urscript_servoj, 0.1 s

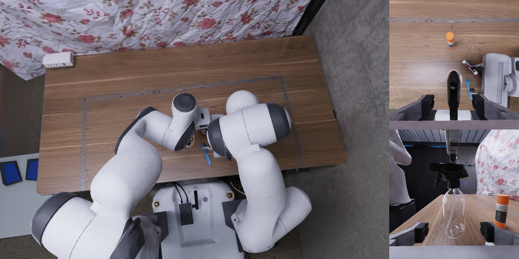R joints 25 39 -29 -143 97 81 -131, 370 -95 71, 8 99 -14, 100 -9 0, 78. L joints -12 -3 -24 -144 -1 141 12, 375 -19 214, 0 1 -100, -2 -100 -1, 56. Camera 75 -7 1195, 29 -4 -96, -15 -99 0
servoj([0.4435, 0.6817, -0.5037, -2.4921, 1.7006, 1.4084, -2.2834]) # right
rq_move(0) # right
servoj([-0.2022, -0.0482, -0.4178, -2.5072, -0.0242, 2.4611, 0.2028]) # left
rq_move(73) # left

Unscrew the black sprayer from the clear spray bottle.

servoj([0.4836, 0.6765, -0.4487, -2.4864, 1.7795, 1.4522, -2.2675]) # right
servoj([-0.2011, 0.0170, -0.4163, -2.5171, 0.0125, 2.5309, 0.1790]) # left
